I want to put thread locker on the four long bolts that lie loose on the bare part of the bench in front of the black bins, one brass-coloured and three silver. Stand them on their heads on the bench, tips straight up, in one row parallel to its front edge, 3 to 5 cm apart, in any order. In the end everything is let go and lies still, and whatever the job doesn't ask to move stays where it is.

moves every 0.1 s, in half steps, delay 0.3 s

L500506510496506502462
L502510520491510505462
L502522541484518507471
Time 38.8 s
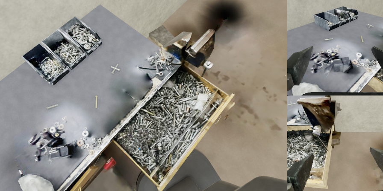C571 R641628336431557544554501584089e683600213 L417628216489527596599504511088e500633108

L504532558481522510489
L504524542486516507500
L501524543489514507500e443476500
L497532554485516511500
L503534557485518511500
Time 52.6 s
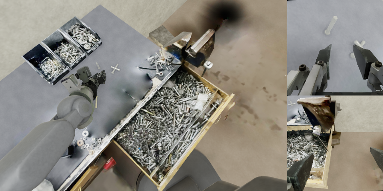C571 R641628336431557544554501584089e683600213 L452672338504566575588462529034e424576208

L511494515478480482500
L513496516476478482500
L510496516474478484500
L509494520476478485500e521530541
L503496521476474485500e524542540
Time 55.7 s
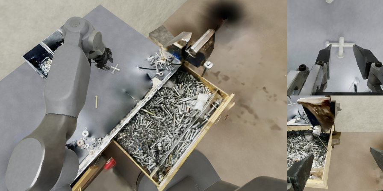C571 R641628336431557544554501584089e683600213 L461674348507597522532477592034e450597241

L499522502498502499487e513520506
L499520502498502499490e515520504
L505514504500500497489
L502510504500500500494
L502506501500500500494
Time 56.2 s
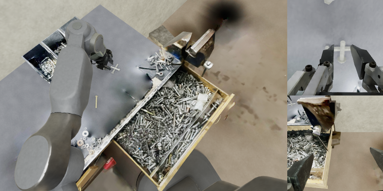C571 R641628336431557544554501584089e683600213 L461679348508597521534477591022e452599242

L500506500
L499508502
L499510502
L502506501500502500491
L500504500499502502491
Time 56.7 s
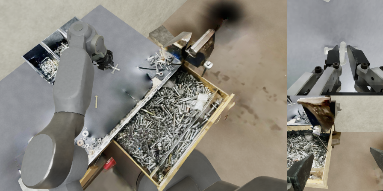C571 R641628336431557544554501584089e683600213 L461681349509597521534477591015e454601242

L500492500500500503495
L498482499e495500496
L498464499
L502450501
L499464504
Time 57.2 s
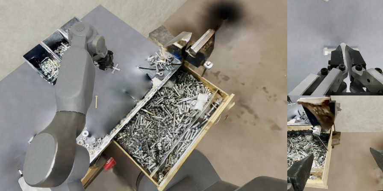C571 R641628336431557544554501584089e683600213 L462680349507598521535478591008e454601243

L501484506
hold
hold
L496496499506506499500
L494494498512512502500
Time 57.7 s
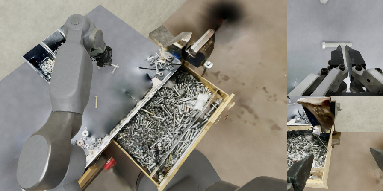C571 R641628336431557544554501584089e683600213 L462674349508597521535478591008e451599241

L485486496518518507500
L488478495524524509500
L484476494527528512500
L482478490527528512500e441482436
L483480489525526513500e443470437
L476480488524526515500
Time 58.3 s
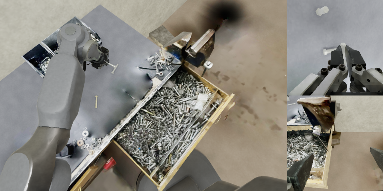C571 R641628336431557544554501584089e683600213 L457670349506593537551465579008e442600231

L480482489524526515500
L479486488524524518500e461468444
L482494488524524518500e465460448
L476494485525522520500
L475498487523520519500
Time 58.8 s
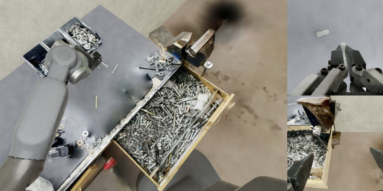C571 R641628336431557544554501584089e683600213 L451664348506582557571456555008e430596216

L480502486523520519500e479474459
L482508488523518522500e483468468
L477512487522518523500
L483514489523518522500
L482518488522514523500
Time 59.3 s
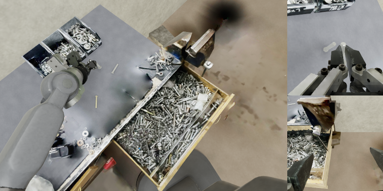C571 R641628336431557544554501584089e683600213 L443663346503567574587462531008e424590204

L487526487521514522500e495484491
L492526491522514523500e499482502
L486530491521512528500
L491532492519510524500
L496530492511506515500
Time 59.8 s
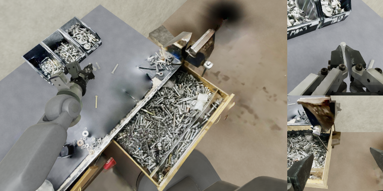C571 R641628336431557544554501584089e683600213 L439666345501548588597478511008e422589200

L498526493508504512500e505488522
L498516499511504515500e506482531
L497518497509504515500
L493516496507504511500
L496514499506502508500
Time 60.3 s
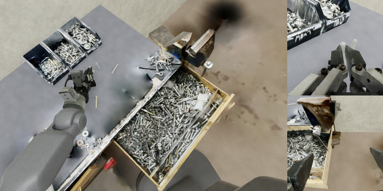C571 R641628336431557544554501584089e683600213 L438671344500536593600493503008e423590202

L497516497505502507500e508494525
L503516497503502505500e508488528
L498510499
L496506499
L497502500
